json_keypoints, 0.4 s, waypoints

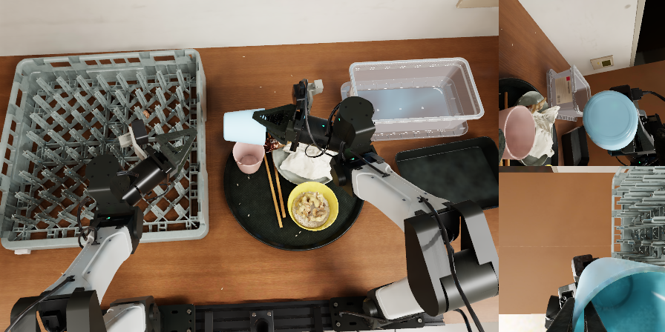R 376 -10 252, 34 94 -2, -1 -2 -100, 7. L 349 137 209, 68 -72 -10, -11 -24 96, 93. Camera 24 18 881, 37 0 -93, -5 -100 -1
{"right": {"points": [334.4, -122.8, 253.6, 375.8, -9.9, 264.9, 375.6, -10.4, 238.1]}, "left": {"points": [267.4, 224.0, 221.0, 343.4, 123.7, 262.8, 355.6, 150.8, 154.2]}}

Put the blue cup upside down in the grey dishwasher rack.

{"right": {"points": [333.8, -123.5, 255.4, 373.5, -10.1, 263.7, 373.0, -10.2, 243.7]}, "left": {"points": [291.9, 211.1, 222.6, 360.0, 111.5, 277.5, 356.9, 111.0, 165.0]}}
